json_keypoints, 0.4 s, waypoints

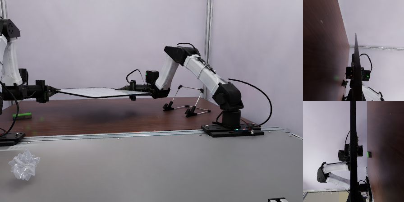R 444 -10 95, 1 100 1, -6 1 -100, 4. L 417 271 102, 65 -76 -6, 7 -2 100, 5. Camera -802 14 270, 97 -15 -18, -15 -99 0
{"right": {"points": [442.2, -129.5, 93.1, 444.5, -9.7, 106.8, 443.1, -9.4, 82.5]}, "left": {"points": [338.8, 362.2, 109.9, 417.6, 271.0, 114.6, 415.9, 271.6, 90.1]}}

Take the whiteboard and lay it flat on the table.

{"right": {"points": [442.7, -120.8, 94.1, 442.9, -1.0, 106.2, 441.9, -0.7, 86.2]}, "left": {"points": [332.2, 368.1, 113.8, 409.8, 275.8, 126.8, 408.5, 276.4, 92.2]}}
